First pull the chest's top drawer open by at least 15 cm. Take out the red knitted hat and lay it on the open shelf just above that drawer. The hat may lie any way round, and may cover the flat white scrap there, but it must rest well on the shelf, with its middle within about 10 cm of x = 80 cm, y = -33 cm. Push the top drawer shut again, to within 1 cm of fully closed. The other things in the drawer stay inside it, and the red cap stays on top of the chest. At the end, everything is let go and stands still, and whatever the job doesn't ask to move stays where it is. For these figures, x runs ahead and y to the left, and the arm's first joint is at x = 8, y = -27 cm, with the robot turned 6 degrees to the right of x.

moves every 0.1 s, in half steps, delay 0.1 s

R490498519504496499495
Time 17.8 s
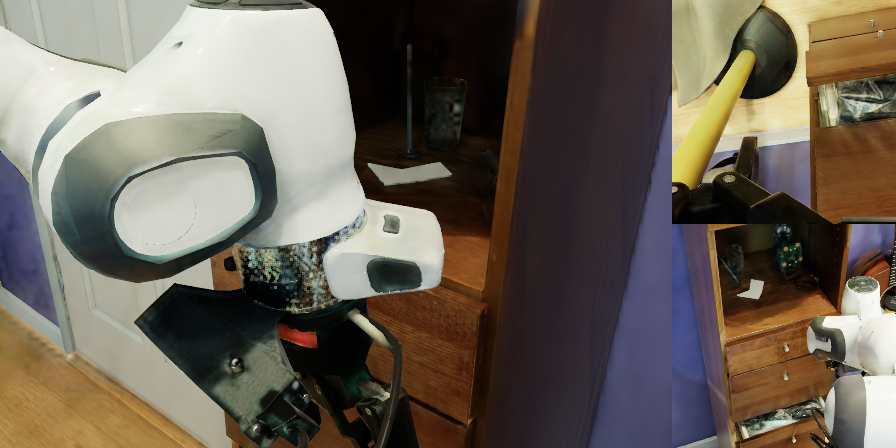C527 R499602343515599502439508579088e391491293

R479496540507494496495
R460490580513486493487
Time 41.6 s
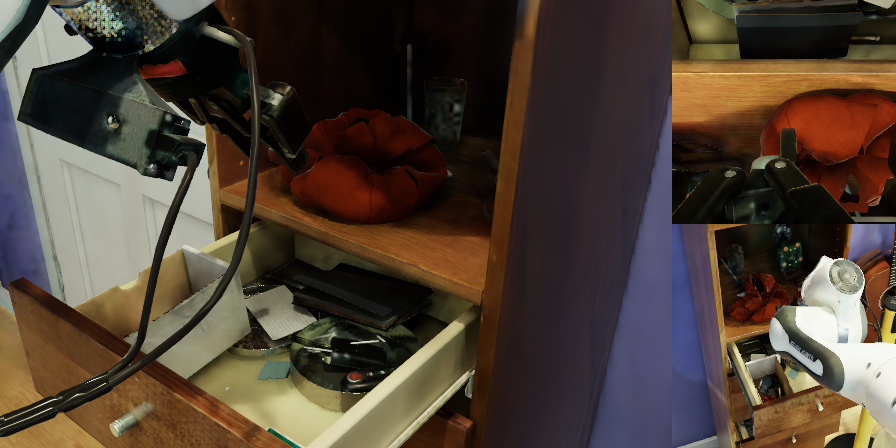C527 R483554381540578548424499565052e370496272

R371548349475500517469
R370552345473500517479
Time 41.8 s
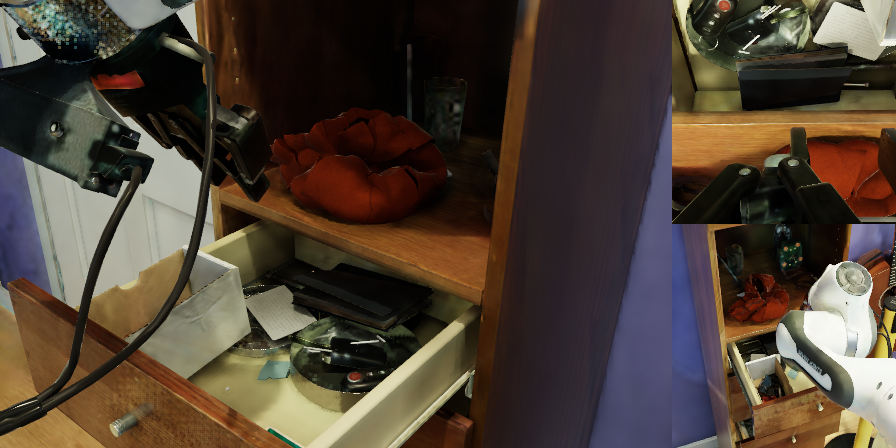C527 R476557372534583543424498564038e364499266

R375562346471502518470
R380570351471502518479
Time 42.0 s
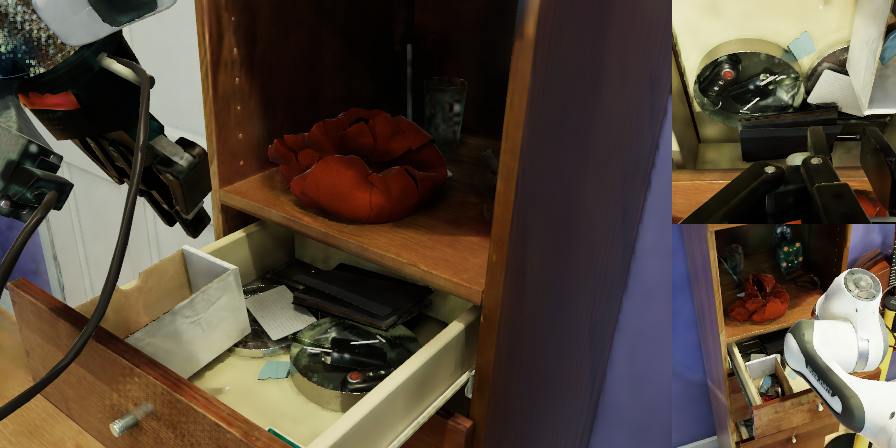C527 R466560362528589537423497564023e356505261

R400600375478502510479
R420624396486502503486
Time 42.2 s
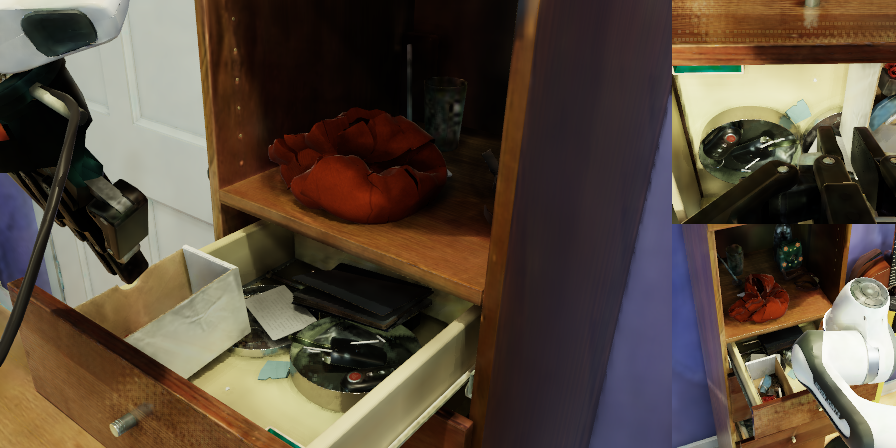C527 R458565351522593530424497565010e349511256

R452636434493500498495
R476636461497500495500
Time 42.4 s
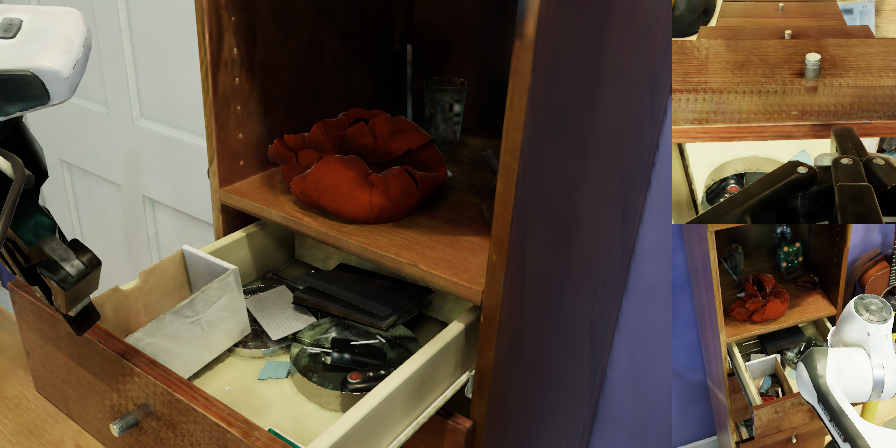C527 R452573345520594526424497565000e344516254

R508598498500498492500
R533564525502498491500
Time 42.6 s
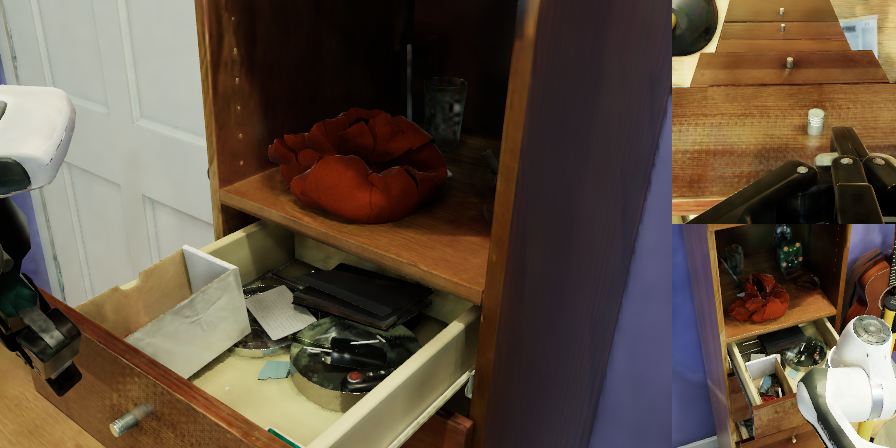C527 R449582342519595525425498566000e342519253

R544534536502498491500
R548520542500496494500
